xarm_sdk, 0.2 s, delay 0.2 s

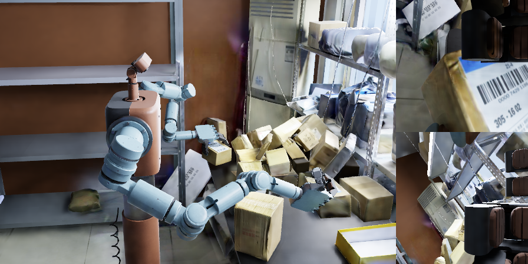R 678 -250 330, 10 87 48, -56 -35 75, 42, tips -73 -72 109, -80 -123 116, -57 -136 114, -14 -82 62, 5 -91 50. L 351 546 100, -4 31 -95, 81 57 15, 100, tips -70 58 116, -101 179 110, -71 179 110, -12 82 61, 8 91 50. Base. Head 0 50. Camera 204 -1536 966, 3 94 -34, 100 -3 0
right.set_servo_cartesian([678.3, -249.8, 330.1, 57.6, 27.5, 157.5])
right.set_gripper_position(245)
right.move_thumb(-73.1, -72.4, 108.7)
right.move_index(-79.6, -123.2, 115.8)
right.move_middle(-57.5, -136.4, 114.1)
right.move_ring(-14.1, -81.6, 61.9)
right.move_little(5.4, -91.0, 50.1)
left.set_servo_cartesian([351.3, 546.0, 99.5, 170.8, -16.1, 127.6])
left.set_gripper_position(576)
left.move_thumb(-70.2, 58.5, 115.5)
left.move_index(-100.8, 178.6, 109.6)
left.move_middle(-70.9, 178.8, 110.5)
left.move_ring(-12.0, 82.0, 60.5)
left.move_little(8.2, 90.8, 50.1)
base.move(0.0, 0.0, 0.0)
head.move(-0.1, 50.1)

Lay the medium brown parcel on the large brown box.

right.set_gripper_position(264)
right.move_thumb(-73.1, -72.5, 108.7)
right.move_index(-79.4, -122.9, 115.7)
right.move_middle(-57.4, -136.1, 114.0)
right.move_ring(-14.1, -81.5, 61.7)
right.move_little(5.3, -91.0, 49.8)
left.set_servo_cartesian([351.3, 543.1, 123.7, 168.7, -16.0, 126.8])
left.set_gripper_position(290)
left.move_index(-101.3, 179.4, 109.2)
left.move_middle(-71.0, 179.2, 110.4)
left.move_ring(-12.0, 82.2, 61.0)
left.move_little(8.2, 90.8, 50.0)
